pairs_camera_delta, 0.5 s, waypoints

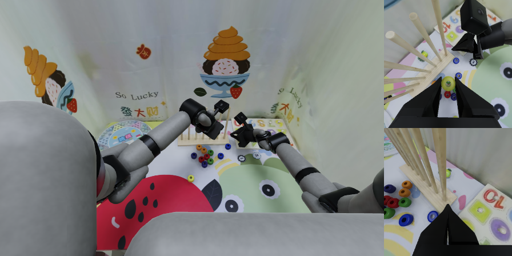R 196 35 833, -57 2 82, 70 -52 49, 0. L 98 15 724, 42 27 87, 70 51 -50, 28. Base. Camera 682, 0 -69 -72

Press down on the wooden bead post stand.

R: position x=-18 y=+25 z=+16 rotation rx=-1.2 ry=-0.3 rz=+0.1 | L: position x=-50 y=-45 z=-30 rotation rx=+0.1 ry=+0.0 rz=-0.1 grip=-28 | base forward=+0 left=+0 turn_left=+0.0
